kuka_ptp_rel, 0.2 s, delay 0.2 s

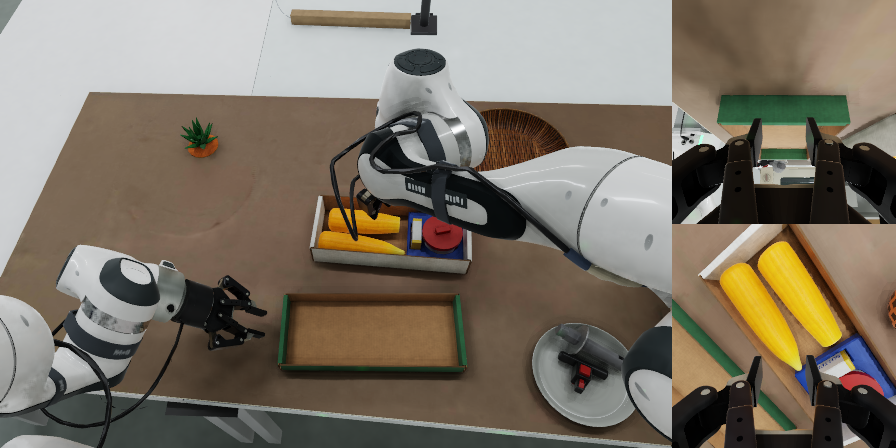R joints 26 20 9 -96 2 119 -15, 523 32 151, -5 15 -99, 78 -61 -13, 40. L joints -12 -21 11 -169 -62 130 -45, 309 248 57, 5 -72 -69, 100 7 0, 40. Camera -4 16 949, 52 10 -85, 10 -99 -6

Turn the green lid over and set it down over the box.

R: PTP_REL {A1 -0.52, A2 -3.40, A3 -0.68, A4 -3.96, A5 3.61, A6 0.86, A7 4.80}
R: GRIP(40.3)
L: GRIP(40.0)
